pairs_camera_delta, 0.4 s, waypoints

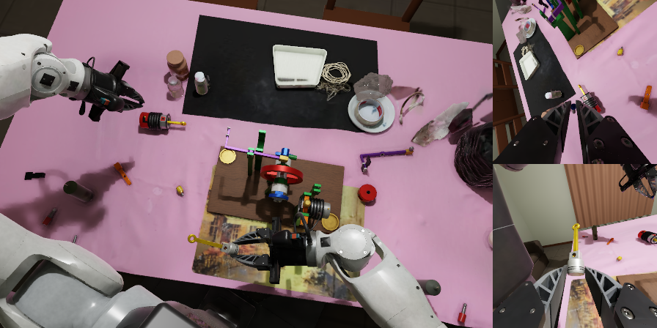R -17 199 767, -96 8 25, 8 -83 55, 28. L -268 -154 823, 46 11 88, -57 80 19, 8. Camera 960, 0 -33 -95

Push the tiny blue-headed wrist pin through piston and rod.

R: position x=+0 y=+0 z=+0 grip=-28 | L: position x=+75 y=+9 z=-20 rotation rx=-12.7 ry=-5.1 rz=+6.2 grip=-8
